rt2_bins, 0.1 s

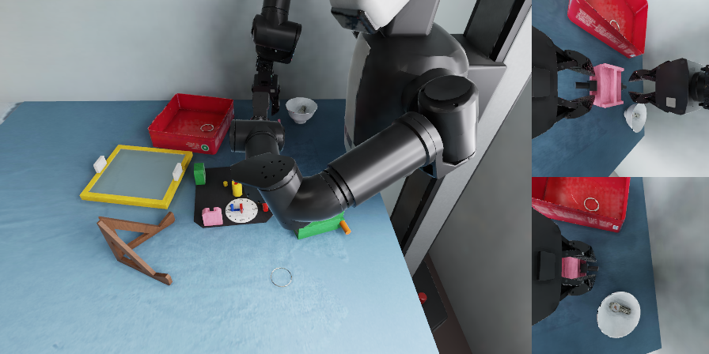R 300 -332 73, -3 -31 -95, -100 9 0, 32. L 313 -209 43, -7 -79 -61, -100 9 0, 48. Camera 315 703 724, -1 -73 -68, -100 1 0

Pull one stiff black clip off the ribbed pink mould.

0 128 129 124 128 128 128 168 128 128 128 128 128 128 247
